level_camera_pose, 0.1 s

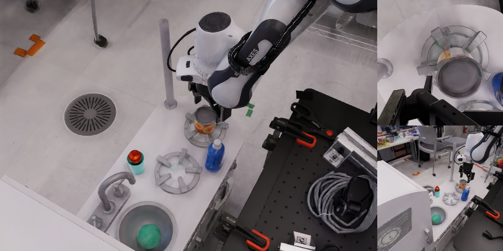R 56 956 649, 0 100 0, 65 0 -76, 85. Camera 1059, 0 85 53, 100 0 0
R514739412500600500565500424085

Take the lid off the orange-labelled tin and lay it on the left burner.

R513740413499600500565500424085
